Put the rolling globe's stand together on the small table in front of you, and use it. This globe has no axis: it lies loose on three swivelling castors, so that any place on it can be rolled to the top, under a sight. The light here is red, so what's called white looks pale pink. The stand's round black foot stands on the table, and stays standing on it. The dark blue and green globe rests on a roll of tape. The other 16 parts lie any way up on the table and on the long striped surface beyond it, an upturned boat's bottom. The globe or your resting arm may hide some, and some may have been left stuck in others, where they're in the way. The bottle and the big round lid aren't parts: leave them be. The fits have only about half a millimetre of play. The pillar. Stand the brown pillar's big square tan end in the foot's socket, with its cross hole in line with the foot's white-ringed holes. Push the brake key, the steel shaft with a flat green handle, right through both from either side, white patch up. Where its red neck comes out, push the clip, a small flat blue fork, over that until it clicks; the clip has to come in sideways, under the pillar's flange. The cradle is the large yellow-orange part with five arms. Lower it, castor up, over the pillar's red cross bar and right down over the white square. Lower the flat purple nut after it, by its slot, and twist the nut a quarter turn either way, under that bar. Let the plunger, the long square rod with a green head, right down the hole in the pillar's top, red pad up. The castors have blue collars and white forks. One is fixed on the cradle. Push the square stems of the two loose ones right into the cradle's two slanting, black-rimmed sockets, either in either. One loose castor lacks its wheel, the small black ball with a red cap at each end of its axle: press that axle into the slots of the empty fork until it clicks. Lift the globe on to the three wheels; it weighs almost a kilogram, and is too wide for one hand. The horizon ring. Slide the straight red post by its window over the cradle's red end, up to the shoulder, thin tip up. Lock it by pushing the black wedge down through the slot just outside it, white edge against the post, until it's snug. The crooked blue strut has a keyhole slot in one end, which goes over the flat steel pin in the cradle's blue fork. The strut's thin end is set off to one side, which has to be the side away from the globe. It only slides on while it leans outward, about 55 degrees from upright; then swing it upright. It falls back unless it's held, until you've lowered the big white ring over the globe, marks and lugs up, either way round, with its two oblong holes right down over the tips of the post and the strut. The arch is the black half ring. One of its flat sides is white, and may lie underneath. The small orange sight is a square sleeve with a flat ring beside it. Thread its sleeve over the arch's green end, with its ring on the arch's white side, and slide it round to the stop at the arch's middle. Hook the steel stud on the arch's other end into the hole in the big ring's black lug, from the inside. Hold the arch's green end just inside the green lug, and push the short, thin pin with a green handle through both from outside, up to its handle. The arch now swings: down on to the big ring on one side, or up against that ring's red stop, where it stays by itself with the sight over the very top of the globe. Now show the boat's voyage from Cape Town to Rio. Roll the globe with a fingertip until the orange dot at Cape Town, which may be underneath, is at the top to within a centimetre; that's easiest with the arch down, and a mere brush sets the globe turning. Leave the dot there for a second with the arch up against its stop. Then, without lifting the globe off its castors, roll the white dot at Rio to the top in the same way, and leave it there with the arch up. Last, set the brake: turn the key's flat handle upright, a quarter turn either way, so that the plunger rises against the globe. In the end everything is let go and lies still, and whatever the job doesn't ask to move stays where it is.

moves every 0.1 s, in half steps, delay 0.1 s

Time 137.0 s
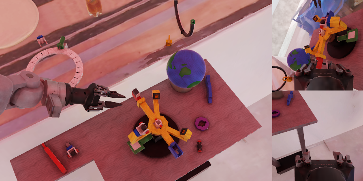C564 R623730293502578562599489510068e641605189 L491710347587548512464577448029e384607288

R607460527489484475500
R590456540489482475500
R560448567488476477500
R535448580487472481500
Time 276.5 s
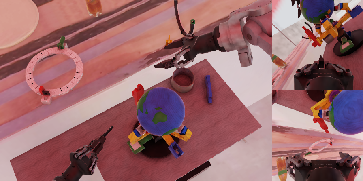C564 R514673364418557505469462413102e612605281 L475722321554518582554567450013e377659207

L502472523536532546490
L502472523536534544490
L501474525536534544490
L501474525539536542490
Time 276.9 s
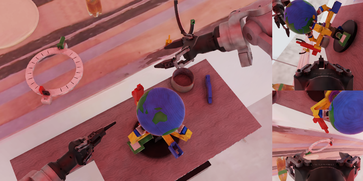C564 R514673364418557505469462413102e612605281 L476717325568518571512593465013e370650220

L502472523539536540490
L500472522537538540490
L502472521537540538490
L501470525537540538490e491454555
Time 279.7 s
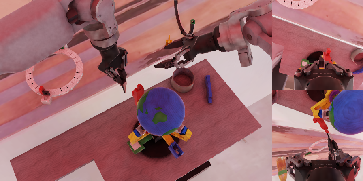C564 R514672364418557505469462413102e612605281 L492693354520597484566499575013e406619307

L541532520500536500490
L523538507500522500490
L515544497500512502490e528482512
L507528495e515474505
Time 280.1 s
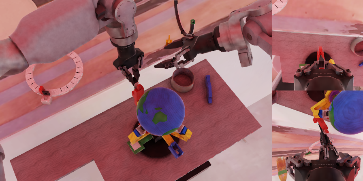C564 R514672364418557505469462413102e612605281 L500700356516597480581498558013e418618313

L498508500
hold
hold
hold
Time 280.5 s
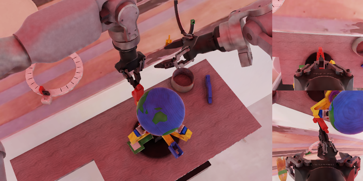C564 R514672364418557505469462413102e612605281 L500703356515597480582499557013e420615314

L500504498
L501510496498502498490
L501510496
L498510498e510468502
L500506500e514456503
L498504500
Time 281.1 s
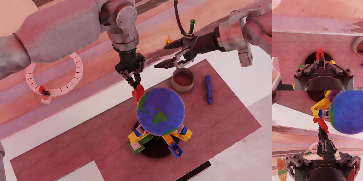C564 R514672364418557505469462413102e612605281 L500704356517596479582498557013e420613314

L498506500
L498508500
L498514500e518468501
L498518500e522462502
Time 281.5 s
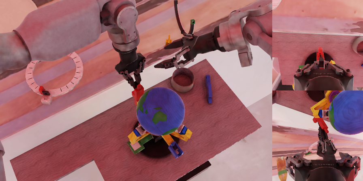C564 R514672364418557505469462413102e612605281 L501705356517596479582498557013e422610314

L500500500500500500490
hold
hold
hold
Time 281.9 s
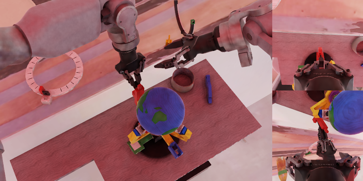C564 R514672364418557505469462413102e612605281 L501704356517596479582498556013e424604314

hold
L498500500500502502490
L496496499497504504490
L496498499e524474503
L498502502e522468500
L498502502
L498504502
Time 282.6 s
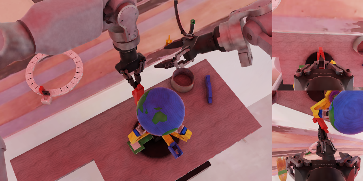C564 R514672364418557505469462413102e612605281 L500705356515596477583500555013e427601314

L500504502
L500504500e514482501
L500504500e516480499
L498502502
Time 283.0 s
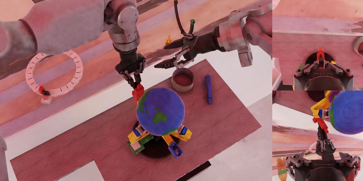C564 R514672364418557505469462413102e612605281 L500706356516596477583500556013e428600315

L500508500
L500512500
L500512500
L498510500e514492501
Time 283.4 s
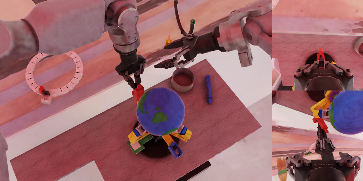C564 R514672364418557505469462413102e612605281 L500707356515596477583500555013e429599315

L500512502e516490501
L498508502
L500508500
L500512500
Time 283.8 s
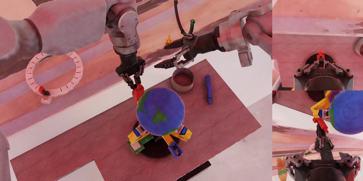C564 R514672364418557505469462413102e612605281 L500710356515596477583500555013e431598315

L500512500
L500510502
L500512502
L500510500
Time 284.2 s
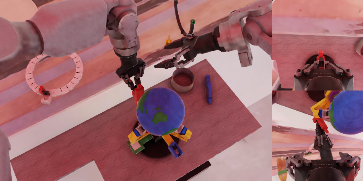C564 R514672364418557505469462413102e612605281 L500712356515596477583500555013e431599315

L500510500e512496502
L500512500e512496502
L498508500
L500510500
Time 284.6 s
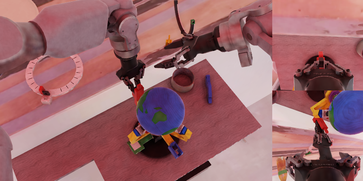C564 R514672364418557505469462413102e612605281 L500714356515596477583500555014e433599316

L500514500
L498514500
L498512500
L500500500
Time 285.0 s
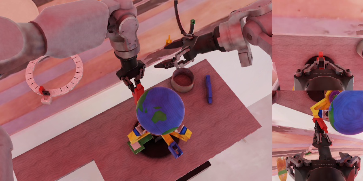C564 R514672364418557505469462413102e612605281 L501715356516596477583500555014e433600316

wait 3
L500502500500500500515
L500502500500500500515
L500502500500500500513
hold
hold
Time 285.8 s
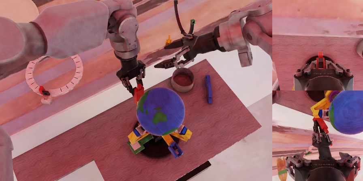C564 R514672364418557505469462413102e613605281 L501715356516596477583499555027e433600316

hold
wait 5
R518522500504512499460 L495470507
R537544499509524496460 L491444513
R559568489511536494460 L497406516
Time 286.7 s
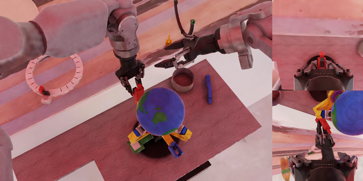C564 R517675366419557512463466414084e616606278 L499712356515596477584501555027e432598315

R565582482511542494460 L501392506
R572596475511544494469 L507378495501498496500
R572600475514546492480e562562422 L511378486499498494500
R572600475514548492493e550568430 L512378480499500494500
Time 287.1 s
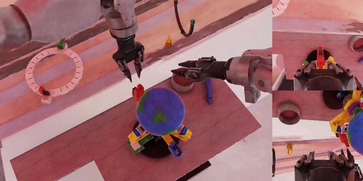C564 R532691366432559544435478427036e629612264 L499690357517596477583499556027e429588311

R570596475515548495500 L513378474499500494500e492432466
R569596479516548493500 L521392457500498492500e487430461
R572604477514548492500 L522406447500498492500
R572606477514548492500 L534434421494496487500
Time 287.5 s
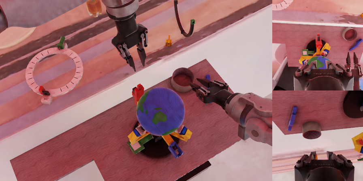C564 R549709365457554572412491454032e635625254 L503667351522595477582495557027e425576304

R576606478514548492500e489588492 L542450408495496483500
R563596480511542494500e482588499 L548474391494496478500e447474457
R558588485509538496500 L554488380494496476500e445484459
R544562494509528496500 L549504375494496480500
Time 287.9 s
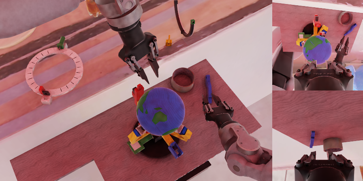C564 R562726362483548586402498481032e633639253 L511657337535591476578486561027e417571298

R532550494507522495500 L552506370492496478500
R517526497503512496500 L552514371492496478500
R503512496 L549524373494496478500
Re502508490 L542540390495498483500e464540499
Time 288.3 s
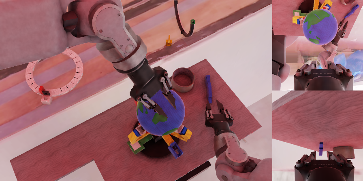C564 R569736361498543590400502497032e629647256 L523658312552582475570475567027e405573292

Re502508490 L533550405494498487500e473544511
R504502499 L521552435494498491500
L511544453497500493500
L504524478
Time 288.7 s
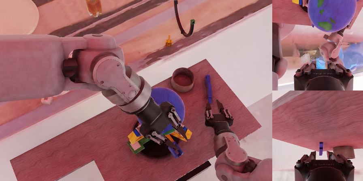C564 R569735361498543590400502497032e629648255 L529666298559576475567471569027e401579293

L501508486
hold
hold
R500510518
R498516532500500502500
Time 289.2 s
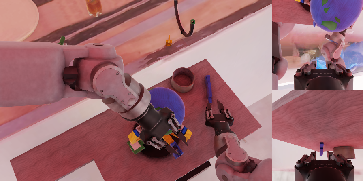C564 R569736361499544590400502497032e629648255 L530669296560575475566470569027e400581294

R497512528
R497510524
R498512522
R498510522
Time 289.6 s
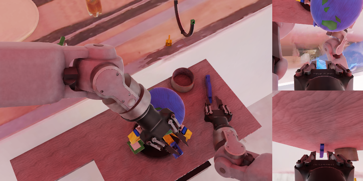C564 R569738366498544590400501497032e627650257 L530669296561575474566470569027e400581294

R499508518500500502500
R498508512
R498506510
R496506509
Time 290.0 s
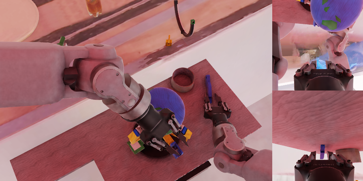C564 R569740370498544590400501497032e625651259 L530669295561575474566470569027e400581294

R496504511
R496506511
R496504509
R497502506500500500469
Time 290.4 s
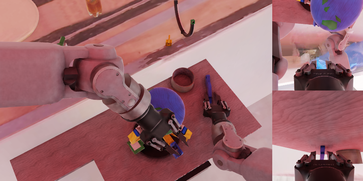C564 R569741372498544590400501497032e624652260 L530669295561575474566470569027e400581294

R498500502500500500469e501508494
R496500501500500502479e501508494
R498502498500500502489
R500500500500500500489
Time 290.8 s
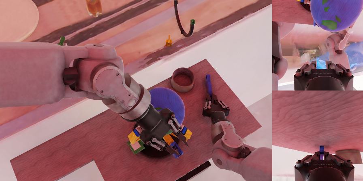C564 R568741373497544590400500497011e624653260 L530669295561575474566470569027e400581294

R500500500500500500489
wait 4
R501472494
R500444488
R497408483498502508490
R490390480497502516490
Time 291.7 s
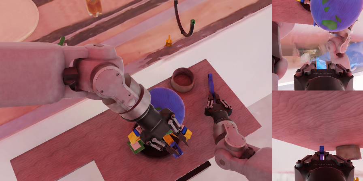C564 R569735370498545589400500498011e627649257 L530669295561575474566470569027e400581294

R487372481496502520490
R486368479493502523490e542462441
R485366475494504529490e540468432
R484372466493506537490
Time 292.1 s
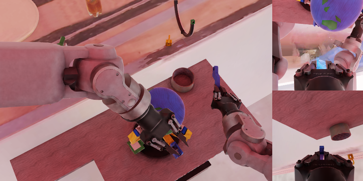C564 R568712366493549587401485501011e636640248 L530669295561575474566470569027e400581294

R478396455489506545490
R479408453488506551490
R479440443483508556490
R481456441482508560490
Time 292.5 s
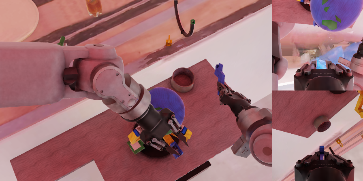C564 R564694356480554582412453509011e642634234 L530669295561575474566470569027e400581294

R481478439482510562490e514498419
R486492436482510560490e509500420
R482498433480510561490
R484500436478510561490
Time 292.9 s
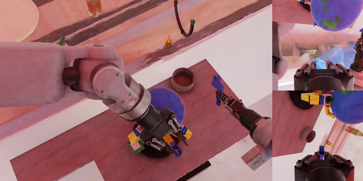C564 R560690344461551577442422523012e645632219 L530669295561575474566470569027e400581294

R484500436480510559490
R484502436480510559490
R482504433478510561490
R482506433478510561490
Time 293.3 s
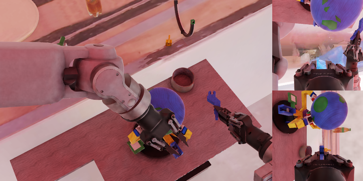C564 R556688332445540574484409538012e645627207 L530669295561575474566470569027e400581294

R483508431478510561490
R483508431476508561490
R483508431476508561490
R484506436478510561490
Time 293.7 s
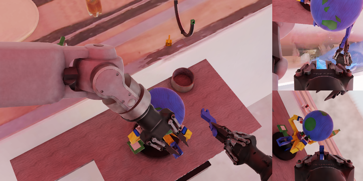C564 R552688319435524572527418551011e645624201 L530669295561575474566470569027e400581294

R484512434476510561490
R484514434476510561490
R482518433476510561490
R478522433478508563490
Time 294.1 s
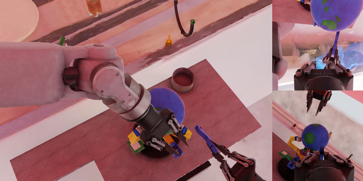C564 R549688306434505575561446558011e645625200 L530669295561575474566470569027e400581294

R481532439479508557490e493556505
R484542446480508549490e489566494
R484552458480512539490
R490540476489504524490
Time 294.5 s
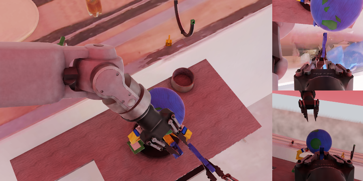C564 R545693295440491579579481558011e643636199 L530669295561575474566470569027e400581294

R492538478495500527490e376636280
R499536494497502524490e367636293
R515550497496508522490e367624317
R541550498494514511490e398574364
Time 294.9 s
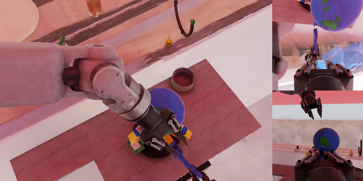C564 R537697293438485577578495562011e634651186 L530669295561575474566470569027e400581294

R541536498493512503490e445526428
R516510501
R504498503
hold
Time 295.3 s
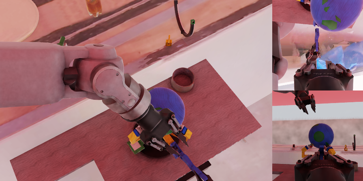C564 R542703292443485581582498558011e623659171 L530669295561575474566470569027e400581294

hold
R500504502501504504490
R500508502503508507490
R495510503501506504490e455534471
R497508507
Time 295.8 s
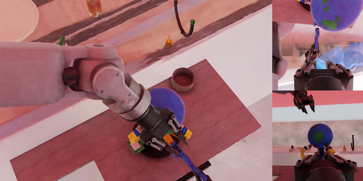C564 R542703293445484582583500556011e620662169 L530669295561575474566470569027e400581294

R498506512
R498504508e472518486
R495504505e465522481
R498506508
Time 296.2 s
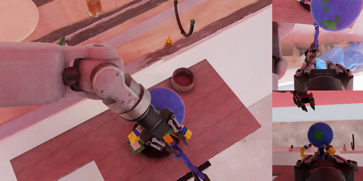C564 R541705294445483582583500555011e615666166 L530669295561575474566470569027e400581294

R496508509
R497504506
R495502503e465518483
R495502503e457522479
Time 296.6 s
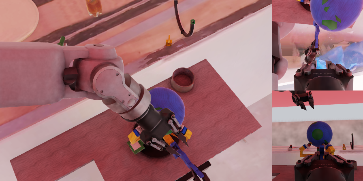C564 R541706295446483582584500555012e611668165 L530669295561575474566470569027e400581294

R501502506
R499504506
R499504506e471516490
R497502506e464518487
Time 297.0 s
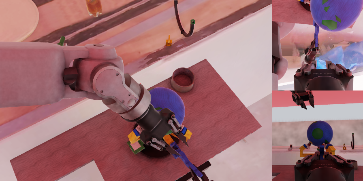C564 R540706296446483582583500555012e606671162 L530669295561575474566470569027e400581294

R499504506
R497506507
R496508509e468520496
R494506511e460524494
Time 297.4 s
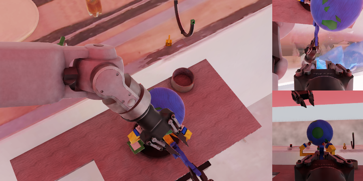C564 R539707297446483582584500555012e601674161 L530669295561575474566470569027e400581294

R496506511
R496506509
R494506509
R494506511e464522499
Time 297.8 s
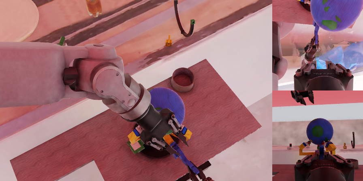C564 R539709298446483582584500555012e596677160 L530669295561575474566470569027e400581294

R494506511e456522497
R498502508
R500500500
hold
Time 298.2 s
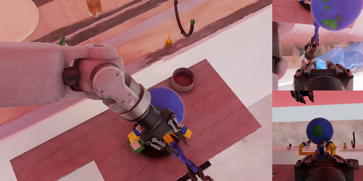C564 R538709299446483582584500555012e591679160 L530669295561575474566470569027e400581294

hold
hold
hold
R500500500502500500514
R500500500502500500514
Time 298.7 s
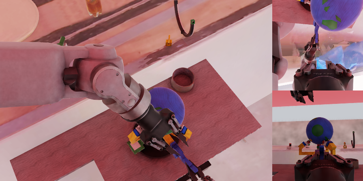C564 R538709299446483583584500555012e591679160 L530669295561575474566470569027e400581294

R500500502500500500513
R498498502500500500505
hold
hold
